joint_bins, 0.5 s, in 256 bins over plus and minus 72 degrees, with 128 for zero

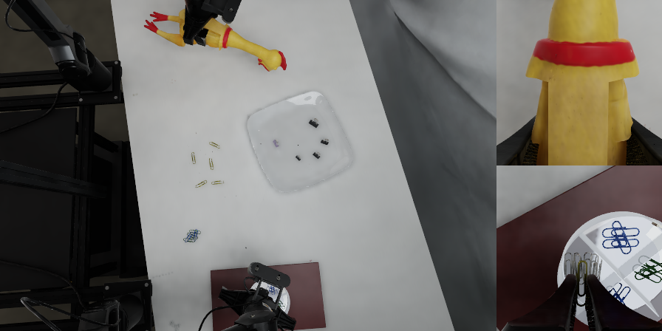R joints -7 103 -56 -1 48 -61, 301 -332 48, 0 0 -100, 82 -57 0, 7. L joints 10 99 -69 0 67 33, 315 313 125, 0 0 -100, -52 -86 0, 54. Camera 319 -160 757, 4 19 -98, 98 -21 0

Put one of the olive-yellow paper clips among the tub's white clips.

128 128 128 128 128 128 0 128 128 128 128 128 128 129
